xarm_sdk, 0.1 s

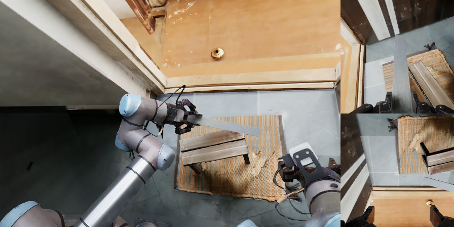R 371 -333 688, 49 0 -87, 1 100 1, 88. L 523 17 510, 7 -56 -83, -96 19 -20, 34. Camera 292 -207 1380, 27 35 -90, 10 -94 -34
right.set_servo_cartesian([371.2, -332.6, 687.7, 179.6, 29.4, 179.5])
right.set_gripper_position(850)
left.set_servo_cartesian([523.1, 17.0, 509.8, -166.2, -31.4, -108.5])
left.set_gripper_position(329)

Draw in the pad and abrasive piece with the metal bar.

left.set_servo_cartesian([583.1, 25.4, 541.2, -165.6, -15.4, -126.3])
left.set_gripper_position(2)
